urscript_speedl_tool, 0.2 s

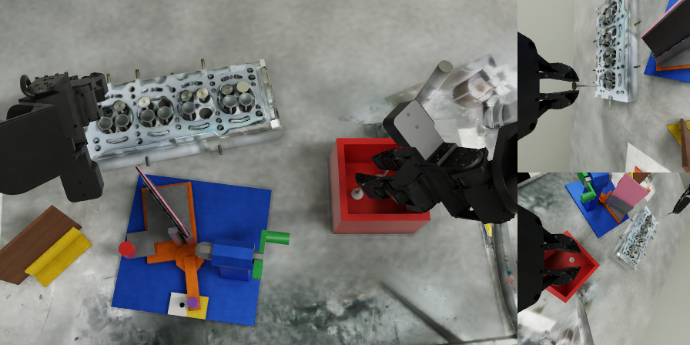R 186 848 287, -38 85 37, 70 0 71, 34. L -285 797 422, -13 76 64, -98 0 -19, 22. Camera 993, 0 95 32, 100 0 0

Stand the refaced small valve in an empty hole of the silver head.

speedl(in_tool([-0.003, -0.005, 0.001, 0.00, 0.00, 0.00]), a=5) # right
rq_move(172) # right
speedl(in_tool([0.046, 0.002, 0.059, 0.01, -0.06, -0.01]), a=5) # left
rq_move(255) # left
